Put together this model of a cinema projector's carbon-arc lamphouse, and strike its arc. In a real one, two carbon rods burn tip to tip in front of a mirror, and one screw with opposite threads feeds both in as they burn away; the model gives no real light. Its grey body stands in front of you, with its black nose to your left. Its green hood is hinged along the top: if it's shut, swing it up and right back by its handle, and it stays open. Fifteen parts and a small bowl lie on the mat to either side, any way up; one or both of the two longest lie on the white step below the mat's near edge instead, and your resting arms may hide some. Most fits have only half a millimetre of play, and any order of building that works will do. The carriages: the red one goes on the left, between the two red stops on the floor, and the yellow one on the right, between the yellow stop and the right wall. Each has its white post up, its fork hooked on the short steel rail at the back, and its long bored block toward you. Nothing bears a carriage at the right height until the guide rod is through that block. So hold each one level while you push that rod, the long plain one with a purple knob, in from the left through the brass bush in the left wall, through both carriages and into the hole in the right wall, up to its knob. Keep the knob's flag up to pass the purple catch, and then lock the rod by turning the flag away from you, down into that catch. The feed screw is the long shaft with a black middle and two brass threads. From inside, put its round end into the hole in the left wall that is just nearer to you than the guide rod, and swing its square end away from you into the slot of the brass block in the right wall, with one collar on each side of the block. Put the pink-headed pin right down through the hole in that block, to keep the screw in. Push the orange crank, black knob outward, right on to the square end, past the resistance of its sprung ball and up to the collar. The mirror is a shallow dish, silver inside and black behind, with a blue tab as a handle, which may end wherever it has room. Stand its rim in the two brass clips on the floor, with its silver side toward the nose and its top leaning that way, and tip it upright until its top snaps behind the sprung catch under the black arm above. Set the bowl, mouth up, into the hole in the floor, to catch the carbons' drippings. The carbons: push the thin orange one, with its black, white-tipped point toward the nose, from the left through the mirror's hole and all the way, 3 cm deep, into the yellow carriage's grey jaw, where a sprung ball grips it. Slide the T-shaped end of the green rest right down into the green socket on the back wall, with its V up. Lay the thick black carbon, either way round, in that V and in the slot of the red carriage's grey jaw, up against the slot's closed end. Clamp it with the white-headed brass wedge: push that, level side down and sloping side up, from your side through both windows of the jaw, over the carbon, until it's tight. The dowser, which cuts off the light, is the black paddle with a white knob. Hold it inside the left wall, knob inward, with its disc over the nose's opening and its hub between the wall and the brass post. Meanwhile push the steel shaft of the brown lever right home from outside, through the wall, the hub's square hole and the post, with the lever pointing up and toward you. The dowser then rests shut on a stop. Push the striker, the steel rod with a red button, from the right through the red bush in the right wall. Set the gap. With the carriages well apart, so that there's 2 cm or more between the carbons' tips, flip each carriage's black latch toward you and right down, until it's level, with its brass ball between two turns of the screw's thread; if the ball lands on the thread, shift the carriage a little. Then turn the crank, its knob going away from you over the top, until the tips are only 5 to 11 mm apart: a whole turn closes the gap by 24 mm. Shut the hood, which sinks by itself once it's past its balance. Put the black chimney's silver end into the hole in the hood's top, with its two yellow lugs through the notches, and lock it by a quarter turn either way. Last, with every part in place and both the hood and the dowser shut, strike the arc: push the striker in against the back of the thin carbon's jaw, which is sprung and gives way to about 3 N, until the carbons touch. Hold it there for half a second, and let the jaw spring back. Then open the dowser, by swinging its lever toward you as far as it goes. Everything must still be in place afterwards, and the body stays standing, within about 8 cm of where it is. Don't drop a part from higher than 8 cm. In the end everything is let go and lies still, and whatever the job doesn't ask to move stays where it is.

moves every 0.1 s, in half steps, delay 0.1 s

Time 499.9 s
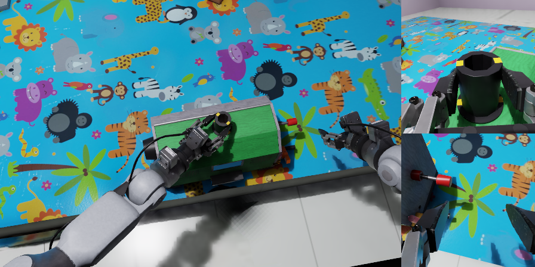C570 R591792366476576560592498538066e661702251 L518781367571525565568500426044e413730249

L498504500500534502490
L498504500502532502490
L498504500502532502490e518496536
L498504500500532502490
L498504500502534502490
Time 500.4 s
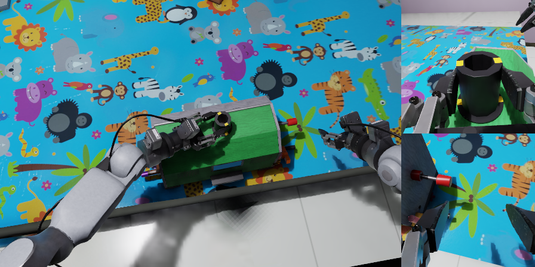C570 R591792366476576560592498538066e661702251 L518781366588525541543500409044e416727258

L498504500502534502490
L498506500500532502490
L498506500500532502490
L498506502502520502490
L497506504501506504490
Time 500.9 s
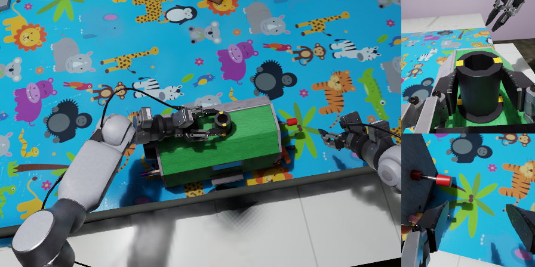C570 R591792366476576560592498538066e661702251 L519781365596525516517500401044e424726270

L498504502
L498504502
L498504502
L498504502
L498504502
L498504502
L498504502
L498504502
L498504502
L498504502
L498502502
L498500502
L498500502500500500518
